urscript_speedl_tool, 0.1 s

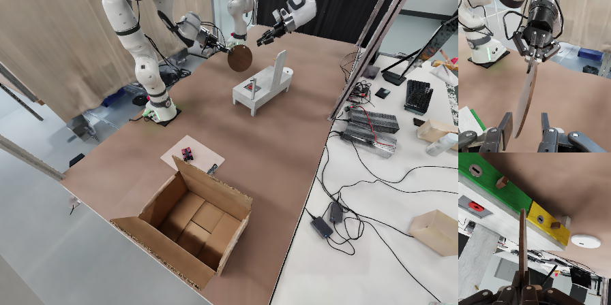R 1 602 1257, 87 46 -16, 1 31 95, 6. L 184 544 1262, -85 52 -1, -1 0 100, 36. Camera 864, -1 81 58, 100 2 0

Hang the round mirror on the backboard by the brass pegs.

speedl(in_tool([-0.041, 0.021, -0.029, -0.32, -0.07, 0.51]), a=5) # right
rq_move(255) # right
speedl(in_tool([0.000, 0.000, 0.000, 0.00, 0.00, 0.00]), a=5) # left
rq_move(151) # left
